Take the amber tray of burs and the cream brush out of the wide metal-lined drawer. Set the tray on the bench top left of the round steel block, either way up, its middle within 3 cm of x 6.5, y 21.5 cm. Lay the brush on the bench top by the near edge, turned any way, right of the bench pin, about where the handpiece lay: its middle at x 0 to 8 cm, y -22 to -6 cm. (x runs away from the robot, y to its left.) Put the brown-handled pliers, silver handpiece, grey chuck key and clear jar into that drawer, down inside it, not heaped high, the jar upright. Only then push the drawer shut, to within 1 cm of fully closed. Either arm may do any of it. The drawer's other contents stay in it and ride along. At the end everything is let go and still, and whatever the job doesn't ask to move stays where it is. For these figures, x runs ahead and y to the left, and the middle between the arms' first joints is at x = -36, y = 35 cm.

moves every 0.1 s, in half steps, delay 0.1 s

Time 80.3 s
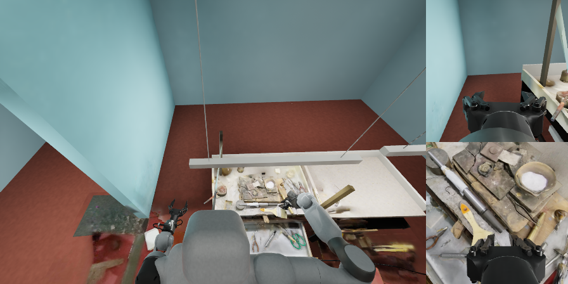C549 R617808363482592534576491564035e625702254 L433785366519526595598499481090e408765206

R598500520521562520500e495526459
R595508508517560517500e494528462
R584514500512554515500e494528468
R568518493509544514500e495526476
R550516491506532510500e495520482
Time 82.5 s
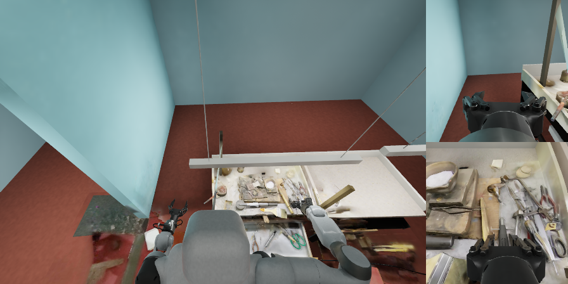C549 R642818370496582557600501506035e625703256 L433785366519526595598499481090e408765206

R503512503
R502508499
R502504499499500498465
R502502499499500498465
R502502499500500500476
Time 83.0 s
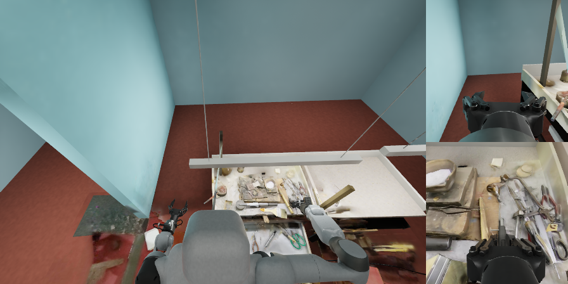C549 R642820371496582557600500506018e626701260 L433785366519526595598499481090e408765206

R502502499500500500483
R501492502497500499483
R500484504496500500483
R498458507
R499438509500500500490
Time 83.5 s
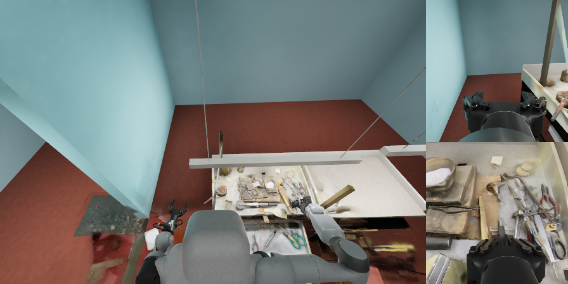C549 R642818370497585553600499507018e625703255 L433785366519526595598499481090e408765206

R500420494510506503490e488558402
R498414473517508504490
R501430452519510504490
R503444452517508504490
R501462463512506504490e482498436
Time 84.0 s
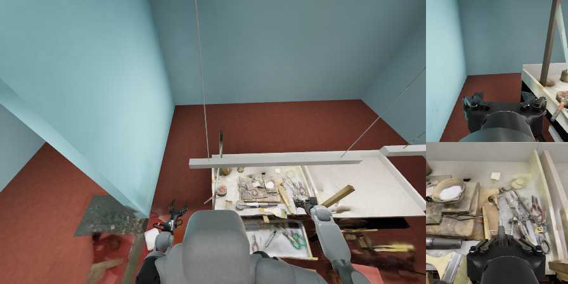C549 R642800364498579561600500503018e621714236 L433785366519526595598499481090e408765206

R503474475507506502490e492480462
R502492484
R500498494
hold
hold
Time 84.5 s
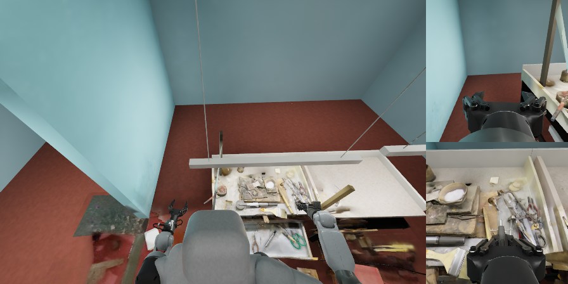C549 R642797361499578563600500501018e619714227 L433785366519526595598499481090e408765206

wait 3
R509500495e497504493
R526506477503502497490e488514475
R545516451507506495490e475530452
R557534420509508495490e458546430
R560554394506510493490e441562418
R548576374504510494490e424576413
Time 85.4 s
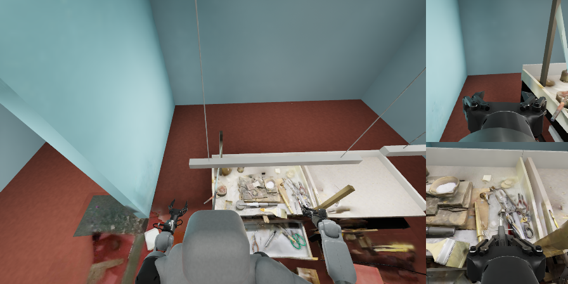C549 R651801350505574567600495499018e613720219 L433785366519526595598499481090e408765206

R523596365504508499490e408586415
R492618357501508502490e393592423
R458632362498506505490e382592434
R422640376497502508490e377590448
R399638393496498512490e378584466
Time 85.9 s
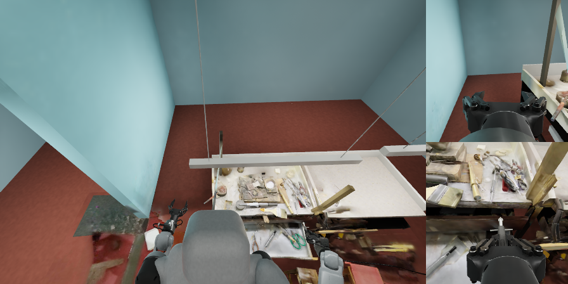C549 R649830315509575566600491497018e588741200 L433785366519526595598499481090e408765206

R383630412495496515490e384572478
R386608437496496512490e401558489
R401582459498496511490e423542495
R434550478499498509490e452526499
R471522492e479512502
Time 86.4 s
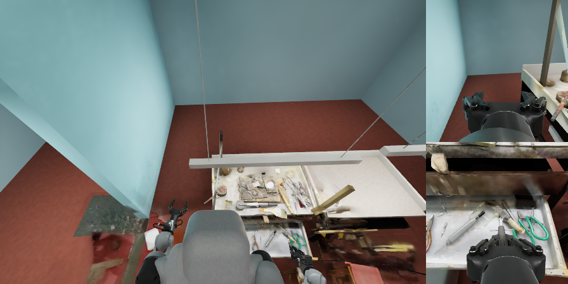C549 R626853300499577563600500501018e567754196 L433785366519526595598499481090e408765206

R492504501
R496502501
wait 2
R496510506
R495520508
R494526511
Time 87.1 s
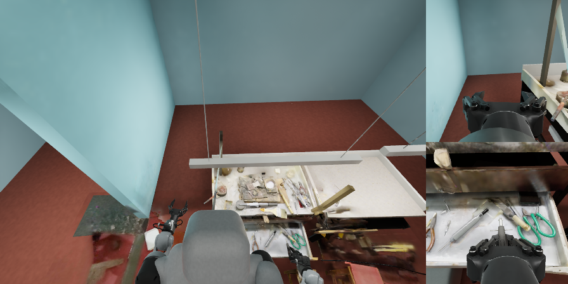C549 R625855300499577564600501501018e565756197 L433785366519526595598499481090e408765206

R496528512
R497526514
R497526514e515504511
R497526514e517502511
R495528510
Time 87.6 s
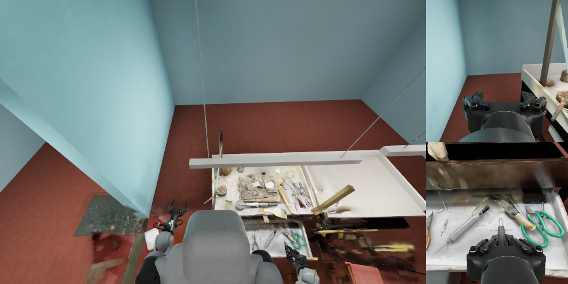C549 R624862303499577564600501501018e566759200 L433785366519526595598499481090e408765206

R496528512
R497528514
R496526512
R498524511
R498522507
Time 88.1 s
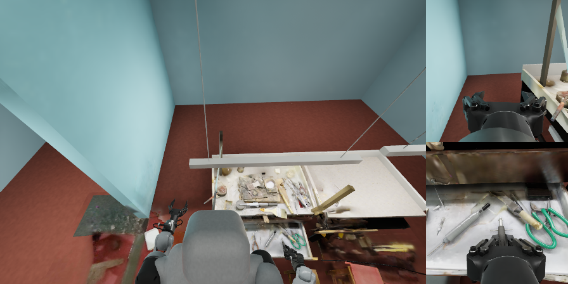C549 R623869305499577564600501501018e568761204 L433785366519526595598499481090e408765206

R500518506
R501512504
R503508501e511496502
R503504501499500498515e513494499
R499504498497500499515
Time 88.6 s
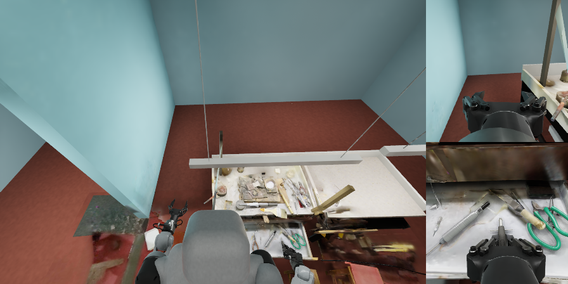C549 R623871307499577564600500501018e568762205 L433785366519526595598499481090e408765206

R498492494498500501513
R499476496
R497456480497500499479
R491444465494500500478
R487444454491500499484
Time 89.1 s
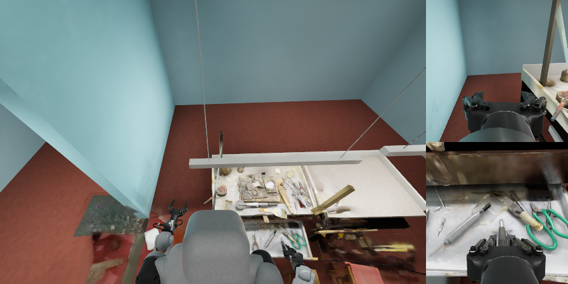C549 R622865304499578562600501501020e568759201 L433785366519526595598499481090e408765206

R486446452491498499500
R488458462494498500500
R493470471e504462473
R496486484e507476484
R499498492
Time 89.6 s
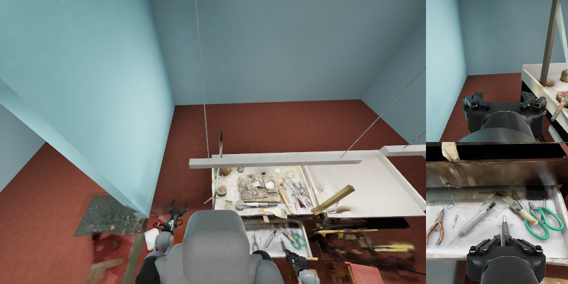C549 R619855296499581559600501501010e567749192 L433785366519526595598499481090e408765206

hold
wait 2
R471506470499500498500e494474479
R420508413e480422441
R400512384e472406433
R435512415493500505500e483442461
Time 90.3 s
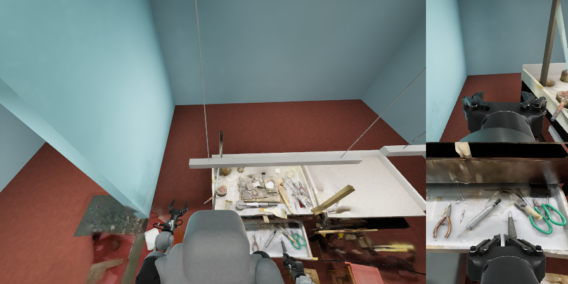C549 R608856284500581559600499501010e566741186 L433785366519526595598499481090e408765206

R480504471
hold
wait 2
R499508496
R495518491
R491526488
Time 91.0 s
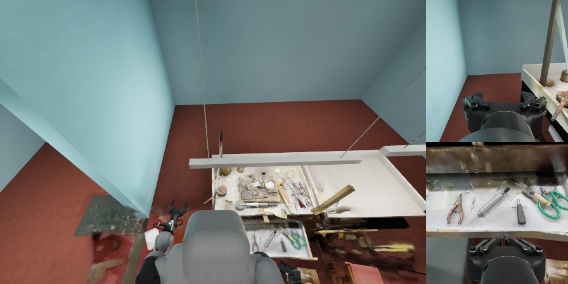C549 R605857280499581558600500502010e564736183 L433785366519526595598499481090e408765206

R491528488e515500505
R491530488e519498505
R491530486
R492530490
R493530498
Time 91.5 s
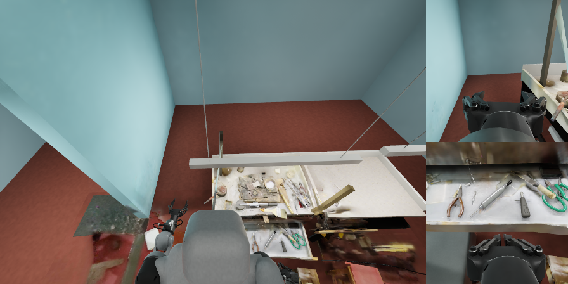C549 R604863278499582558600501501010e566737184 L433785366519526595598499481090e408765206

R495524510
R499518520e520510514
R500510528e525506514
R499506530
R500502532
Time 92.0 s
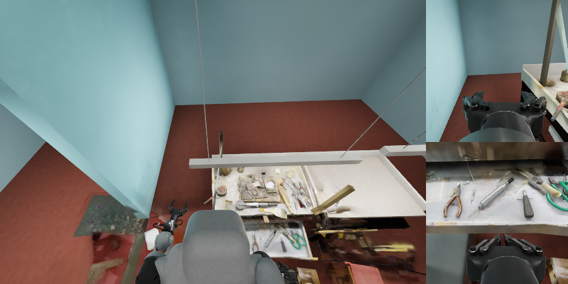C549 R603868282499582558600500501010e569740187 L433785366519526595598499481090e408765206

R500500534
R500498534
R500494545
R499490554
R498486563506500500500
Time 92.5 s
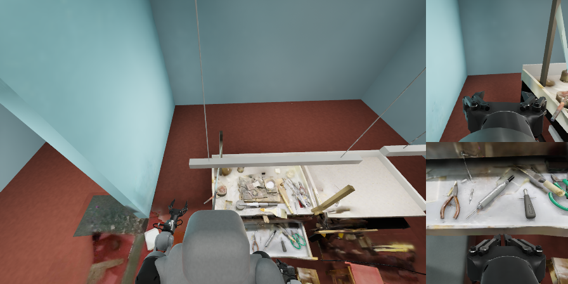C549 R603870284499584555600501500009e570742189 L433785366519526595598499481090e408765206

R498484567508500499500
R498484567508498499500
R497484565508498499500e515514518
R497482565508498499500
R499484565506498500500
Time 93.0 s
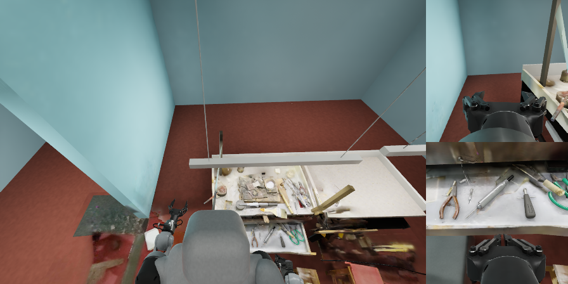C549 R603871291500584555600501500009e572745191 L433785366519526595598499481090e408765206

R499484565506498500500
R498482567508498499500
R497482565508498499500
R499482565508498499500
R497482565508498499500
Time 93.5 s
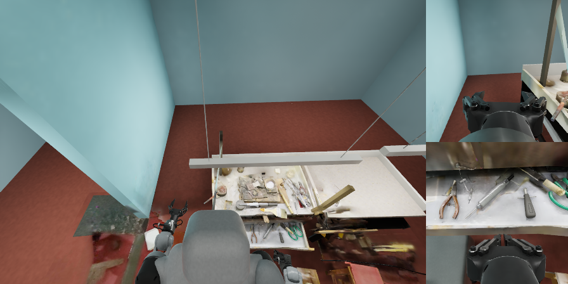C549 R603871299500584554600501500009e574749195 L433785366519526595598499481090e408765206

R497482565508498499500
R499482565508498499500
R498482563508498499500
R498482563508498499500
R498482563506498500500
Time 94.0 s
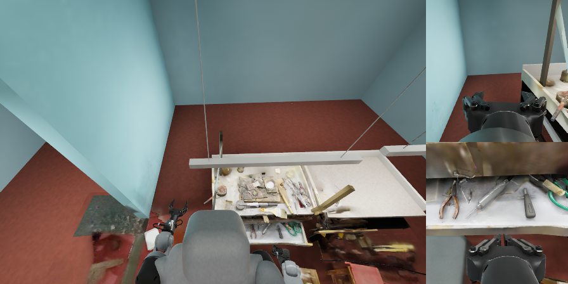C549 R603871307500584555600500500009e575752199 L433785366519526595598499481090e408765206

R498482563506498500500
R499482565508498499500
R498482563508498499500
R498482563508498499500
R498482563508498499500
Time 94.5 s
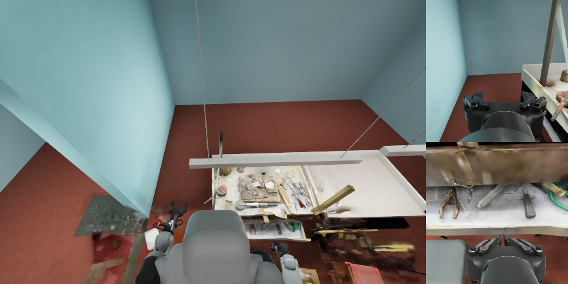C549 R603871314500584555600500500009e577755203 L433785366519526595598499481090e408765206

R498482563506498500500
R498482561506498500500
R498482561508498499500
R498482561508498499500
R498482561506498500500
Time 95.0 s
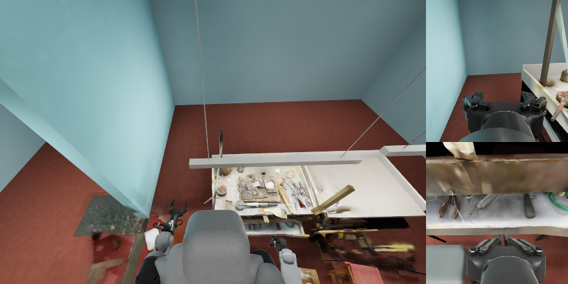C549 R603871322500584555600500500009e578759208 L433785366519526595598499481090e408765206

R498482561506498500500
R498482556508498499500
R497482555508500499500
R499482552506500500500
R498482550506498500500
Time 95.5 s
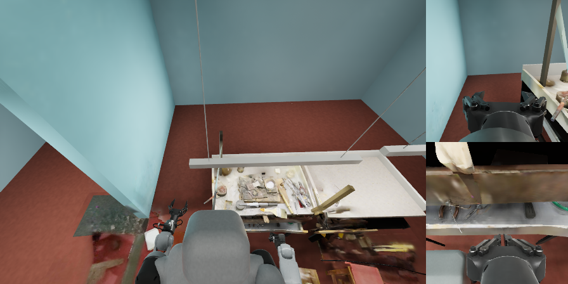C549 R603871329500584555600500500009e579762212 L433785366519526595598499481090e408765206

R498482550506498500500
R498482550506498500500
R497482548506498500500
R498482544506498500500e515502518
R497482537509498501500e516498513
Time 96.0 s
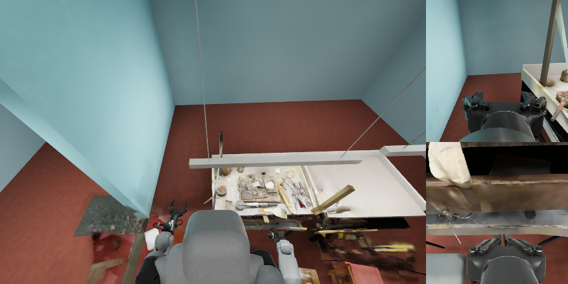C549 R603871333500584554600500500009e580763215 L433785366519526595598499481090e408765206

R498480535508498499500
R500478522508498499500
R498476511508498499500
R500476504508500499500
R501462485
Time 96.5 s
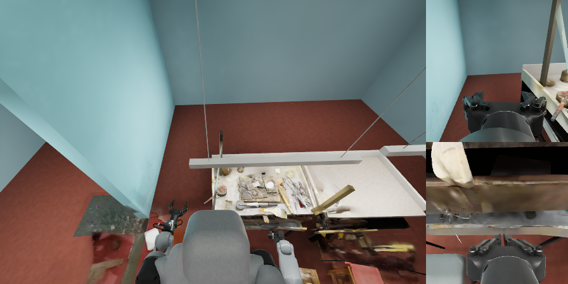C549 R603869333500583556600500501009e582760213 L433785366519526595598499481090e408765206

R500450466e508460454
R502438444500500500540e511440438
R504432428497498499540
R506428427499498498540
R502432426500500500540
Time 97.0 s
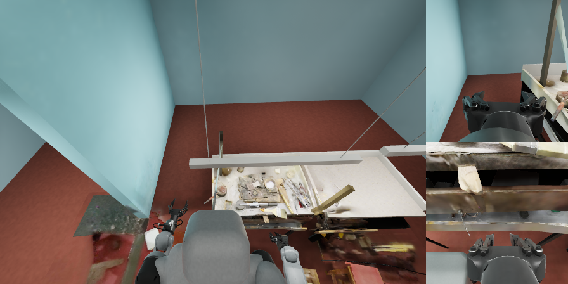C549 R603853322499581558600500501050e582749201 L433785366519526595598499481090e408765206

R499448441500500500538
R500462455500500500526
R500480477500500500511
R502494489e506486493
Re509492501
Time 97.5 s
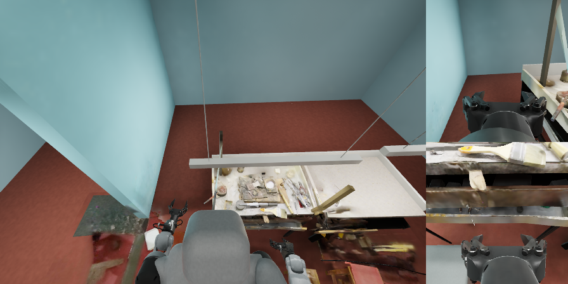C549 R603845313499581558600500501088e580740192 L433785366519526595598499481090e408765206

hold
hold
hold
hold
hold
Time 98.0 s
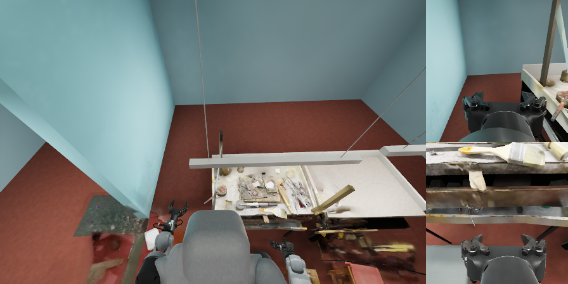C549 R603845313499581558600500501088e581739193 L433785366519526595598499481090e408765206

hold
hold
hold
hold
hold
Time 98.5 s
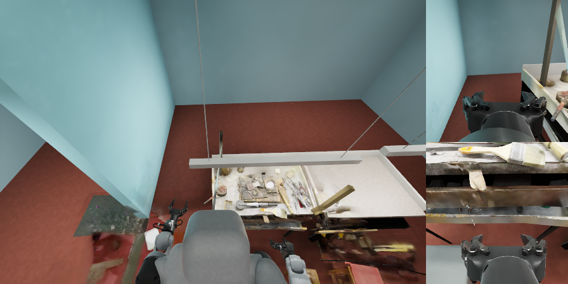C549 R603845313499581558600500501088e581739192 L433785366519526595598499481090e408765206

hold
hold
hold
hold
hold
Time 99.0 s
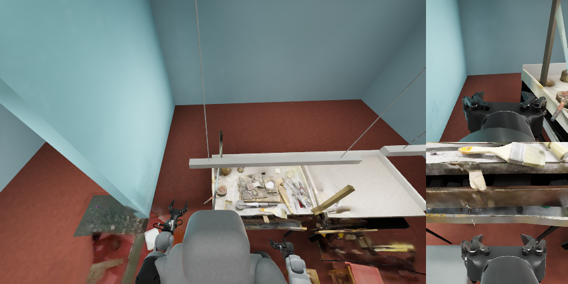C549 R603845313499581558600500501088e581739193 L433785366519526595598499481090e408765206

done
